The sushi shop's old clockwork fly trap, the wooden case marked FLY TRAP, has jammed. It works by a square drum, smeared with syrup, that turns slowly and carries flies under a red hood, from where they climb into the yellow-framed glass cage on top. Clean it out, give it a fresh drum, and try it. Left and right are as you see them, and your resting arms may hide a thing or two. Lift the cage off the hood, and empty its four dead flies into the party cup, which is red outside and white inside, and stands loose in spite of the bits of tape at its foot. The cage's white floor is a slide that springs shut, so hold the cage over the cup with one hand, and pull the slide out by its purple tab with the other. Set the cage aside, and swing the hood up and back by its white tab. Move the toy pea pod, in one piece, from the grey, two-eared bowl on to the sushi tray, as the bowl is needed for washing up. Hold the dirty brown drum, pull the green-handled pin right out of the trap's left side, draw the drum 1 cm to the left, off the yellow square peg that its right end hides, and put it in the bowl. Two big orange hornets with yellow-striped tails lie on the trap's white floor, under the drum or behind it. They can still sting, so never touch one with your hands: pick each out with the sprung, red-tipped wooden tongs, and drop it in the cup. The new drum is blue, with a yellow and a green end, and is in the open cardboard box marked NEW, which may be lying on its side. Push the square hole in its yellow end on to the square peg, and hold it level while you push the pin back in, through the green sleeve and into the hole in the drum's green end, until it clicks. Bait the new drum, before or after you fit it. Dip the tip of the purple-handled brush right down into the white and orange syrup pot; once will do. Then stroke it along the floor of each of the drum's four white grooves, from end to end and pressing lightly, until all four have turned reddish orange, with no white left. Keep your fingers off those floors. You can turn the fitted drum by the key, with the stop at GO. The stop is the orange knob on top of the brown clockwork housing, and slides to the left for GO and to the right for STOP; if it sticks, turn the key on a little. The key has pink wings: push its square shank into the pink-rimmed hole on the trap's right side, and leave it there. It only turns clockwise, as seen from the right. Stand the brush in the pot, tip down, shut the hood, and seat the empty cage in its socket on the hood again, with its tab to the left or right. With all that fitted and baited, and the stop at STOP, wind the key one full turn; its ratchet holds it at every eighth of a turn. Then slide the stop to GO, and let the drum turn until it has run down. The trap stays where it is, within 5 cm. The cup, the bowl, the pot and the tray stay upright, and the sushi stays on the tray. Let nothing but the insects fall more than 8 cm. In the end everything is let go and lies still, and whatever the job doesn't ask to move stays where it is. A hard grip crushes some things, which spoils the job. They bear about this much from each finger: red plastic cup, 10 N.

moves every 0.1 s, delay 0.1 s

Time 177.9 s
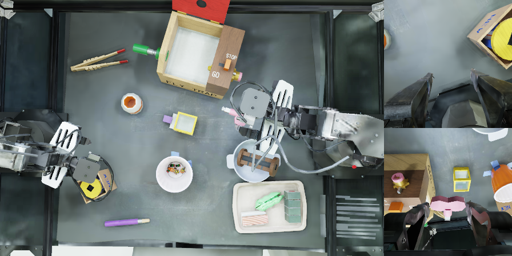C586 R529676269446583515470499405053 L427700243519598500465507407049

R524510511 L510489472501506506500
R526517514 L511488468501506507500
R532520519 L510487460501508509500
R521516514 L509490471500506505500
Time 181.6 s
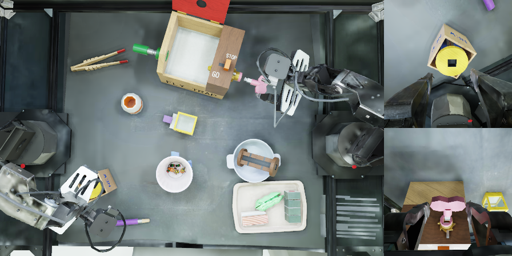C586 R544696291447584516470499405053 L431693221498600503449501414049

R498501501
R495501502
R494500502
R493499502
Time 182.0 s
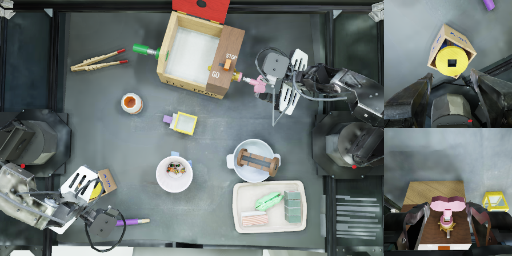C586 R543697291448584515470498405053 L431693221498600503449501414049

R492499502
R493500502
R492500502
R491499502
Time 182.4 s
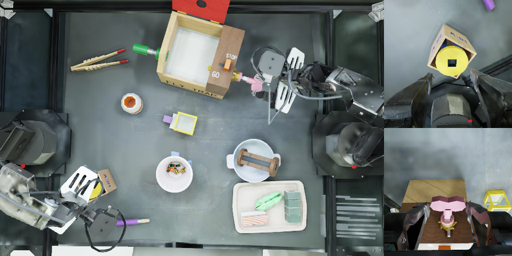C586 R541697292448584515469499405053 L431693221498600503449501414049

R492499501
R492499502
R491499502
R492499501
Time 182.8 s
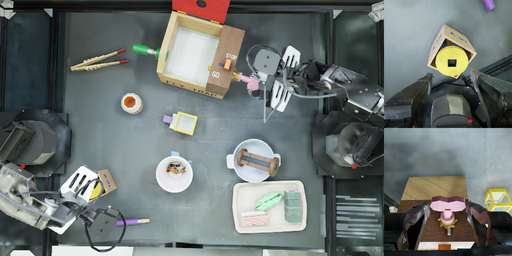C586 R538697293448584515470499405053 L431693221498600503449501414049

R494498501
R497498500
R498499499
R498499499
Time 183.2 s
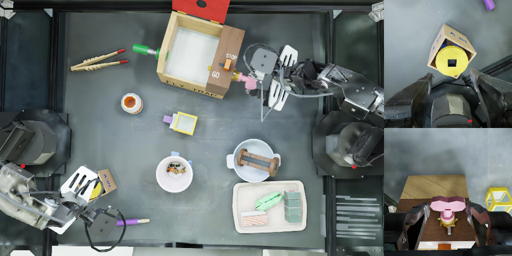C586 R537697294448584515470499405053 L431693221498600503449501414049

R498499500
R498498500
R498498500
R498499499
R498499499 L500500500499500500514
R498499499 L500500500500500500514
R498499500 L500501500500500500509
R498498500
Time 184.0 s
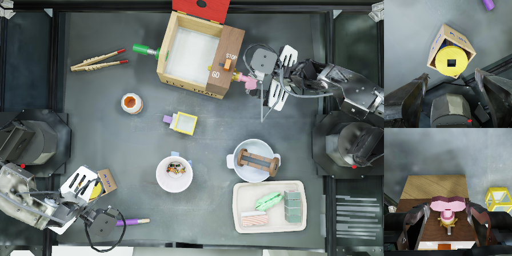C586 R537697294448584515470499405053 L431693221498600502449501414063

R498498499
R498498499
R498499500
R498499499 L499507501
R498498499 L499515500
R498498499 L499513500
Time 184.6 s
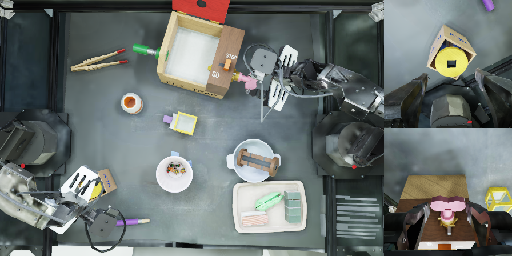C586 R537697294448584515470499405053 L431694221498600502449501414063

R498499500 L498514501
R498499500 L498514501
R498498500 L498515501
R498499499 L499510501
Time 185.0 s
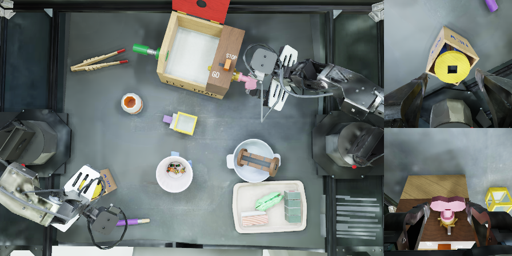C586 R537697294448584515470499405053 L431699221498600502449501414063

R498498499 L498509501
R498499500 L498509500
R498498500 L498511500
R498498499 L498511500
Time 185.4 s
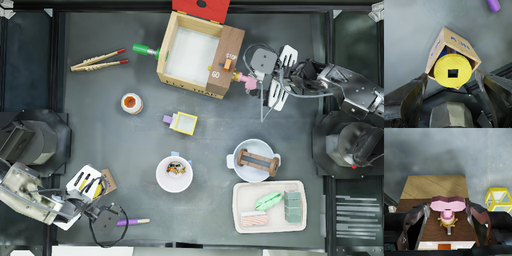C586 R537697294448584515470499405053 L431701221498600502449501414063

R498499499 L498510501
R498498500 L498507501
R498499499 L498505501
R498499499 L498503501
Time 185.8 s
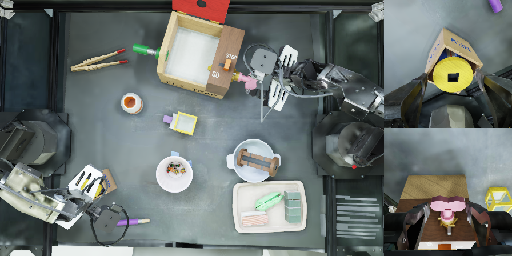C586 R537697294448584515470499405053 L431703221498600502449501414063

R498498500 L498503501
R498498500 L498503501
R498499500 L498502501
R498498500 L498502501
R498498500 L499501500
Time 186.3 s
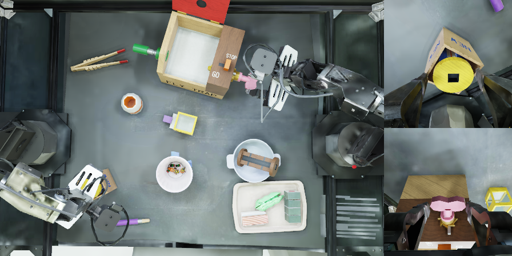C586 R537697294448584515470499405053 L430704221498600502449501414063

R498498500
R498498500
R498498500
R498498500
R498498500 L500501500
R498498500 L500501501
R498498500 L500502501
R498498500
R498498500
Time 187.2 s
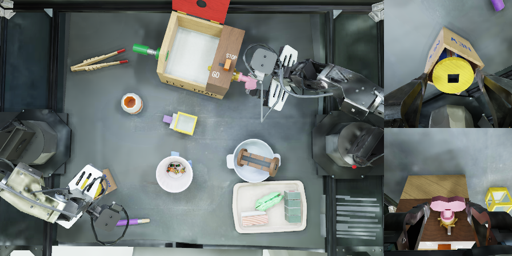C586 R537697294448584515470499405053 L430704221498600502449501414063

R498498500
R498498500
R498498499
R498498499
R498498500
R498498500501499501514 L500500500500500500476
R498499500501499500512 L499500500500500500476
R499499500501500500509 L500500500500500500485
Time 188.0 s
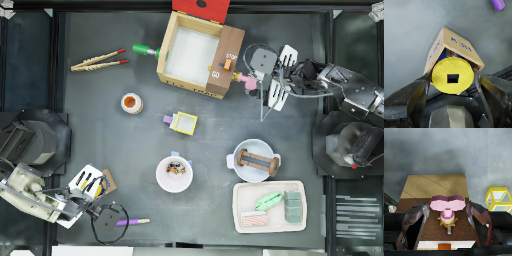C586 R537696294448584516470499405059 L430705221498600502449501414055

R502501500 L500500500500500500485
R503501501 L500500500500500500485
R502501501
R502501501
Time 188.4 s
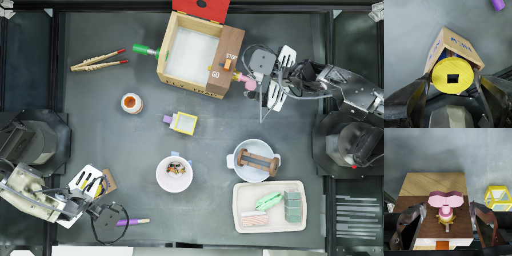C586 R536696293448584516470500404063 L430705221498600502449501414055

R502501500
hold
R511493497
R520485495
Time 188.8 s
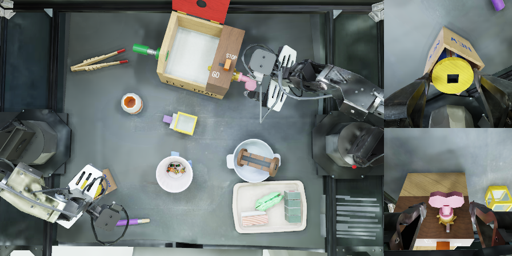C586 R537695293448584516470499404063 L430705221498600502449501414055

R520473492498503500500 L500490500
R517468491496506498500 L500481500
R497463490492511497500 L501466499
R480459490490514496500 L503456499
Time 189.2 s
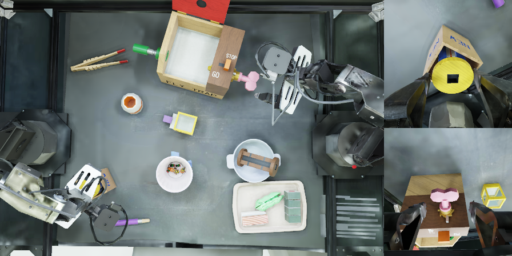C586 R542687291450585515464496407063 L429702222496600503449501414055

R470461487489515496500 L503447498
R468465487489515495500 L503443498
R470471489490514495500 L506445500500500498490
R472475491491513495500 L508449502501499498490
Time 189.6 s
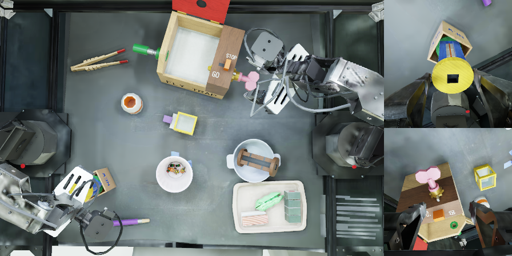C586 R533674287457589512445484418063 L430686221496600504449501414055

R478481493493510496500 L508458504502499498490
R477482492493510497500 L519472512507497497490
R476482491492512496500 L529484518512495496490
R478484492493510497500 L530490519512494496490
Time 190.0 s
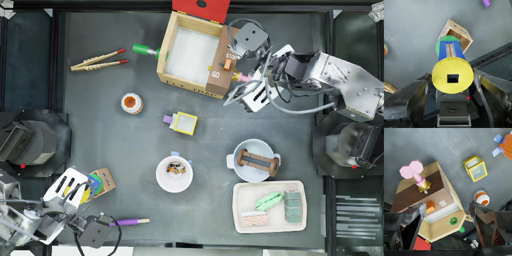C586 R525668284463592508432479430063 L434674224498600509450507413055

R478486491493510497500 L532491521513494496490
R476485491492512497500 L534490522514493496490
R479487492493510497500 L530491520513494496490
R479488491493510497500 L531491521514494496490
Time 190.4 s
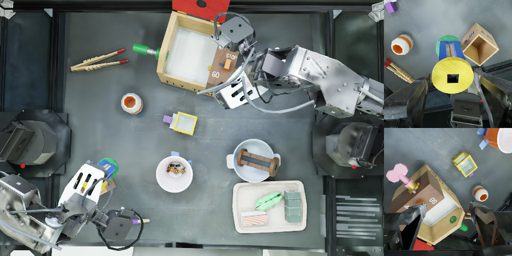C586 R518663282468595504421475444063 L444673231500597525456523413055

R477488491492511497500 L534490523515493495490
R479490491493510498500 L530491521513494496490
R479491490492510498500 L531490522513493495490
R477492490491512498500 L533489524515493495490
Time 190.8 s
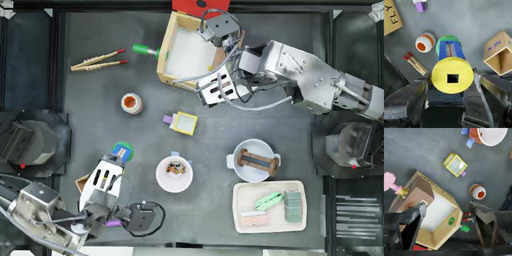C586 R509660279472596498412474461063 L455671238500590543463540416055

R480493491493510498500 L530490521513494495490
R479494490493510497500 L531490522513494495490
R477494488492511497500 L533488524515493495490
R480496490493510498500 L529488522513493495490
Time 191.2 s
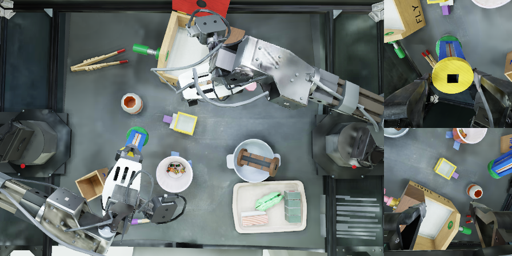C586 R502660277476597492406474478063 L466670245500582557469554422055

R480497490492510498500 L529488523514493495490
R479498490492511498500 L531487523514493494490
R480497490493510498500 L529487522514494494490
R481499489493509498500 L524488520512494494490
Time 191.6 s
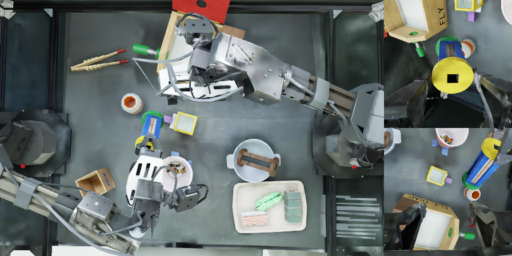C586 R494661274477596486403477495063 L476669252498572570475567430055

R482499489493508499500 L520488517510495495490
R484500491494508499500 L517488515508496495490
R487498492495506499500 L514488513507496495490
R491497493496505500500 L508489508504497496490
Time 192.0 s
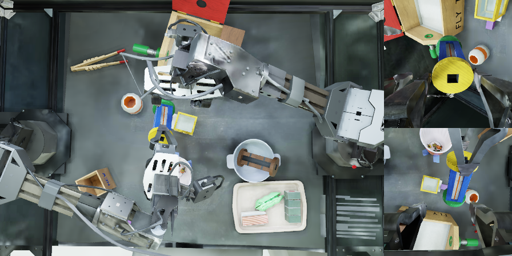C586 R489662272478596481402479506063 L481668256497565576478574436055

R493497494497504500500 L504489505503498496490
R494498494498503500500 L502490503501499496490
R494498494498502500500 L501490502501499496490
R494498494498502500500 L500490502501499497490
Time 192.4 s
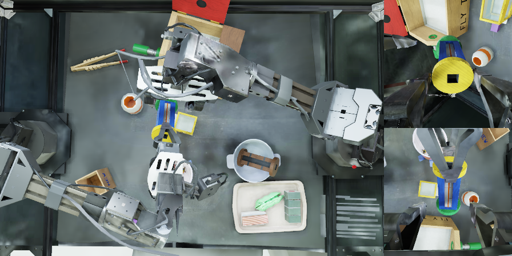C586 R486664271479595478403482513063 L482668257497563577479575438055

R495497495498503501500 L500490502501499497490
R497495495 L500492502500499497490
R499494496 L500494501
R500494497 L499495501
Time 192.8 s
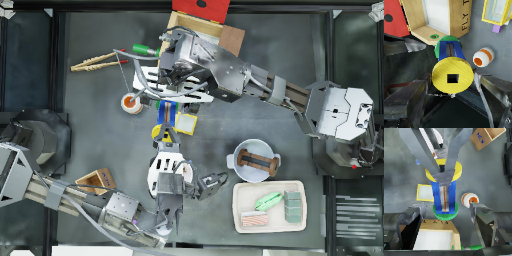C586 R484665270479595476403482517063 L483666257497563578481576438055

R501494497 L499496501
R501494497 L499497501
R501494497 L500497501
R501494498 L500498501
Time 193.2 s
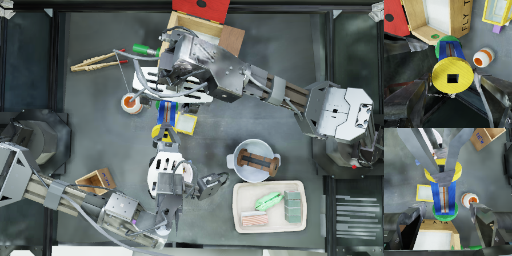C586 R484665270478595476403482517063 L483666257498563578482576438055

R501494498
R501494499
R501494499
R501496500
R501495500
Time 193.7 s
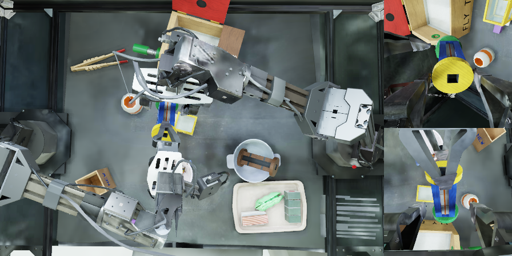C586 R484665270478595476403482517063 L483665258498563578482576438055

R501497500
R500498500
hold
hold
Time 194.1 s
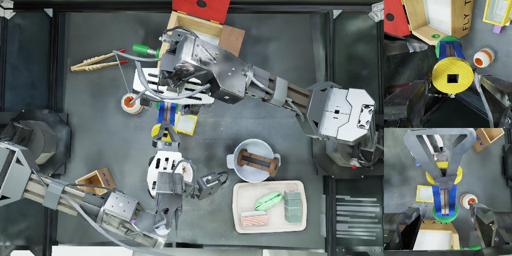C586 R484663269478595476403481517063 L483665258498563578482576438055

hold
R499509497
R497518493499500499500
R496523490
R497523489
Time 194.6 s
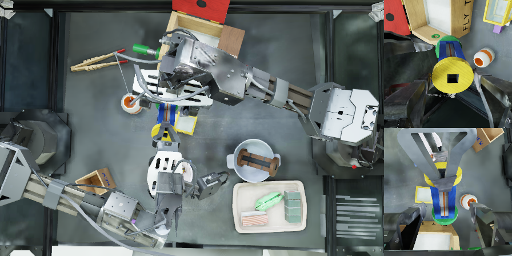C586 R483667268477594476403481518063 L483665258498563578482576438055

R498520491
R499513494
R499511496499500499500
R500511497
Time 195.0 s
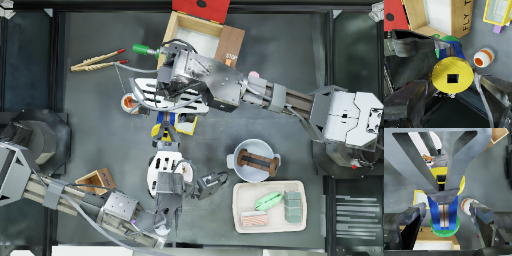C586 R482672266477594476403481518063 L483665258498563578482576438055

R500511495
R500510495
R500510494
R500511494
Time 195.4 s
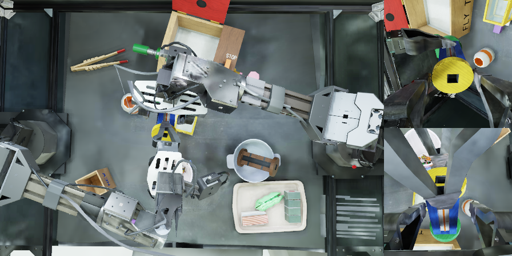C586 R481674265478594475403482518063 L483665258498563578482576438055

R500508496
R501506498
R501504498
R502503499
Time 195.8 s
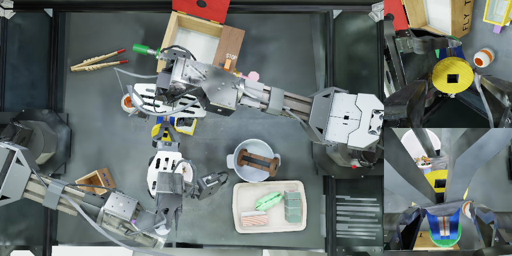C586 R481676264477594475403482518063 L483665258498563578482576438055

R502503499
R502503499
R501502499
hold
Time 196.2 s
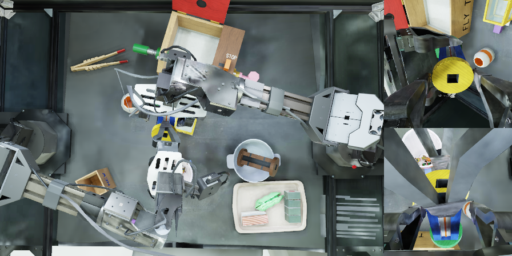C586 R481676264478594475403482518063 L483665258498563578482576438055

hold
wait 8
R502501500500500499460
R503501500500500499460
R502501500500500499469
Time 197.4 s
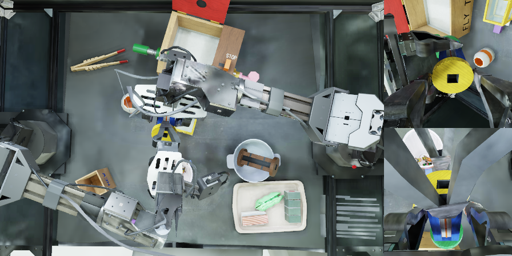C586 R482677264479594475403483518038 L482665258497563578482576438055

R500499500500500500483
R501500500500500500483
R500500500500500500483
hold
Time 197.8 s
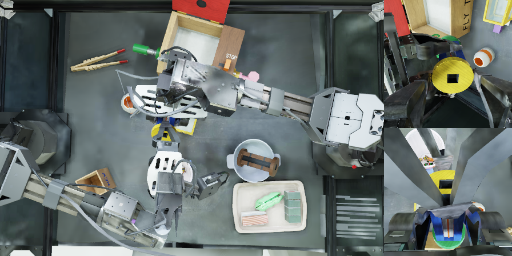C586 R482677264479595475403484518038 L483665258498563578482576438055

hold
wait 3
L499500500500500500514
L500500500500500500509
L500500500500500500508
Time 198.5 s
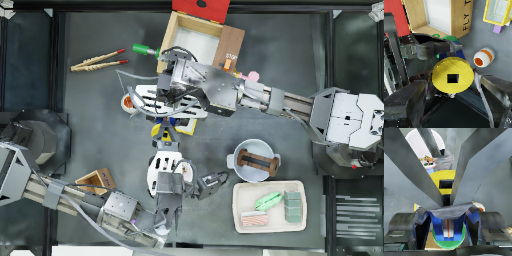C586 R482677264479595475403484518038 L483665258498563578482576438059

hold
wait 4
R500508510 L499494494499501499500
R500516520 L498487488499501498500
R503517528503494501490 L497488493497502495500
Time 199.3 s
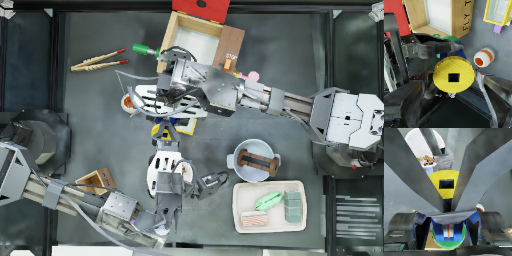C586 R482678264479594475403482515038 L482664257498563577483576437063

R507515534506490501490 L496493499496503494500
R508512533509486502490 L495497506496503493500
R509508528510484502490 L494501510496502494500
R509503524511483502490 L495502511496502493500
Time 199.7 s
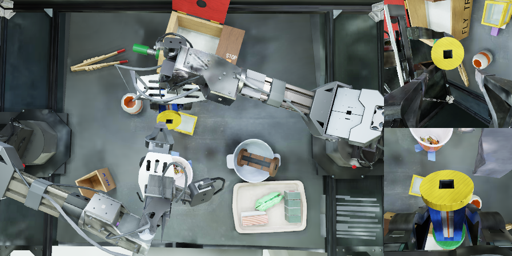C586 R483680273479596480402478499038 L481661256506566575485575435063

R510499524511484503490 L495503512495502493500
R509495524511484504490 L495504512495502494500
R510492526511484505490 L494505511496502494500
R510493526512483504490 L493506515494502492500
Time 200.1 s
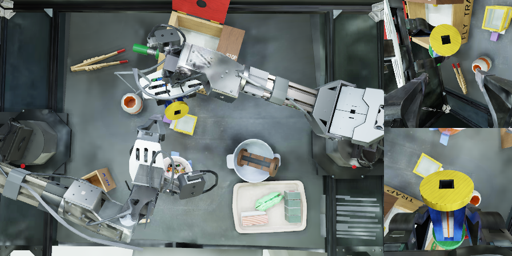C586 R485681279479597487407476473038 L479661260514569571489572432063

R510493527512483504490 L492507517493503489500
R510493525512483504490 L491508520492504488500
R510493525511484505490 L490509520492505487500
R510493525511484505490 L490510520491505488500
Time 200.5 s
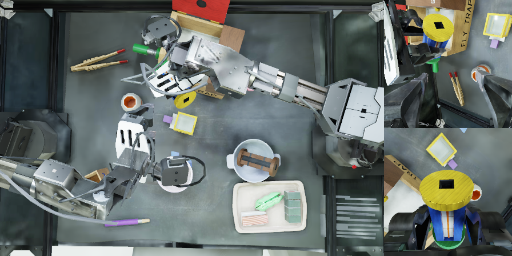C586 R487679286476597496418478448038 L476662266528572564495567426063

R510493526511484505490 L491511519491505488500
R510493525511483505490 L492512520491505488500
R510494525511483505490 L492513519491505488500
R510493525511484505490 L491514519491505488500
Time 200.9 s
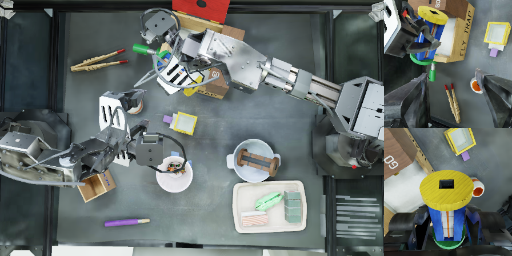C586 R489677293471596503434482427038 L473663272544572553501559419063

R510494525511484504490 L491515518491505488500
R510494524511484505490 L492516518491506489500
R510494525511484505490 L493516518491506489500
R509495524511485505490 L493517518491505489500
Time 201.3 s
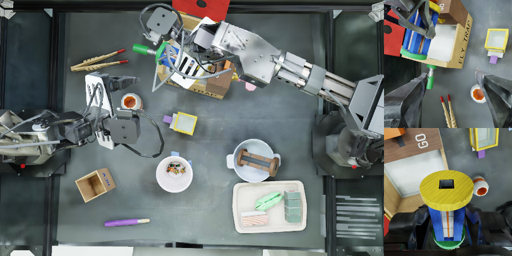C586 R491675299465593508454491412038 L469665279559569542503551414063

R509498523510485504490 L493517518490505488500
R507510517507490503490 L493518518490505488500
R506521512503495503490 L493518519489504487500
R504517507 L494518518488502487500
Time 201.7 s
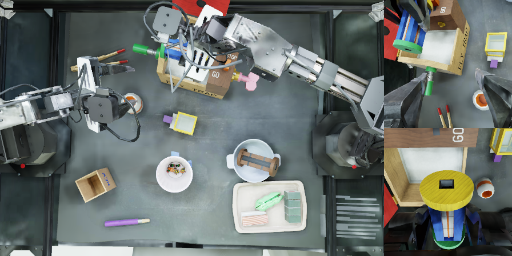C586 R493676305460591512471500404038 L465669285572562531501543410063

R504508505 L497514514489499490500
R503501504 L497515512488499491500
R504499504 L499513509491500494500
R504499504 L496515514489501492500
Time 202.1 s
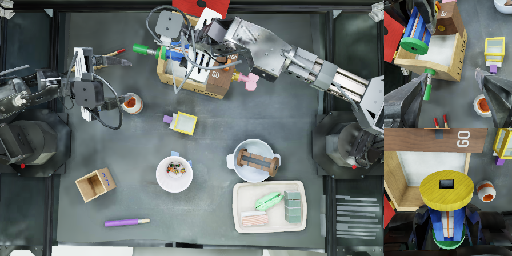C586 R493680306458590512473500404038 L463671288580555522501536407063

R504500504 L494518517487502490500
R502500504 L492522521485502488500
R502500503 L492521523484502486500
L492521521484503486500
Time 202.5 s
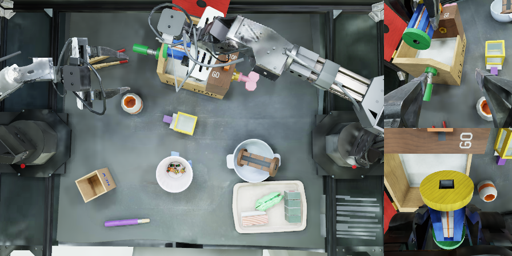C586 R494680307458590512472500404038 L460675294589545512499527404063

L492520521484503486500
L492520521485503485500
L491521521486504485500
L491520519486504486500
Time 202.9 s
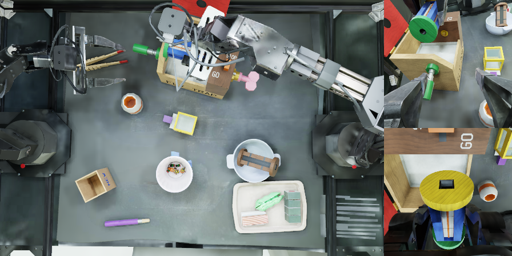C586 R494680307458590512472500404038 L457680300595530501496516401063

L492517518488503488500
L494514515490502490500
L496510513492501493500
L497509512494500494500
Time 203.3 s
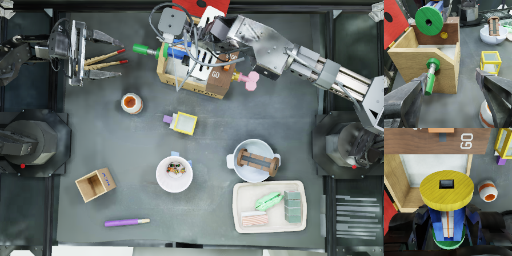C586 R494680307458590512472500404038 L454684304598520494492506400063

L497508511495500494500
L497508511495500494500
L497508511495500494500
L497508510495500495500
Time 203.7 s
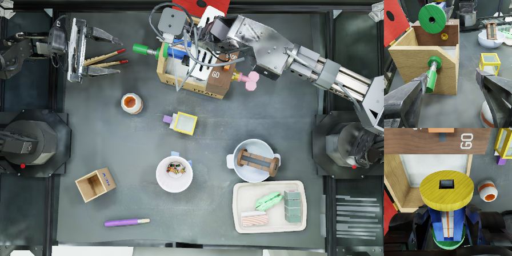C586 R494680307458590512472500404038 L454686305598515491491504401063

L497507510495499495500
L498506508496499496500
L499505507497498497500
L500503506497498498500
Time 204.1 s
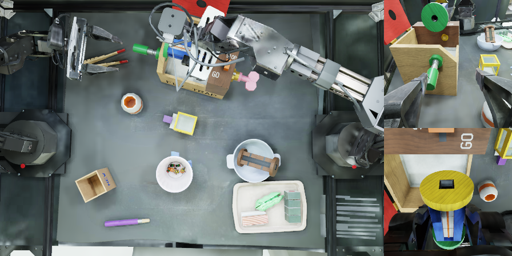C586 R494680307458590512472500404038 L453687307599511490489501401063

L500503506498498499500
L500503505498498499500
L500504505497498499500
L500502504
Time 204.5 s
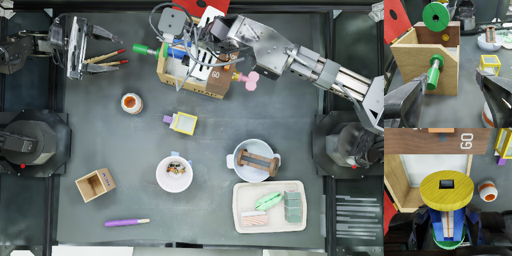C586 R494680307458590512472500404038 L453687307599511490490501400063

L500501503
hold
hold
hold
